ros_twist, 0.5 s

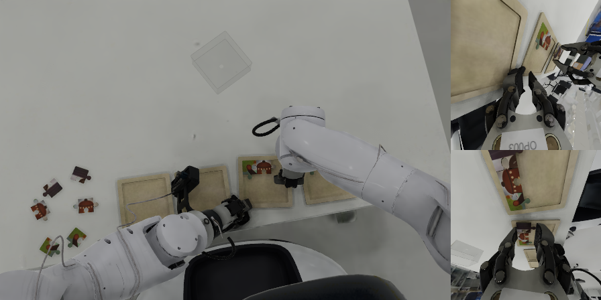R 405 -121 30, 1 0 -100, -98 19 -1, 36. L 348 -20 16, 29 -65 -70, 29 -64 71, 6. Camera 131 59 1392, 24 -4 -97, -18 -98 0

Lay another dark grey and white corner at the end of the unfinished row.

right_twist: {linear: {x: 0.006, y: 0.027, z: -0.010}, angular: {x: -0.01, y: 0.01, z: 0.06}}
right_gripper: {position: 0.033}
left_twist: {linear: {x: 0.000, y: 0.000, z: 0.000}, angular: {x: 0.00, y: 0.00, z: 0.00}}
left_gripper: {position: 0.008}
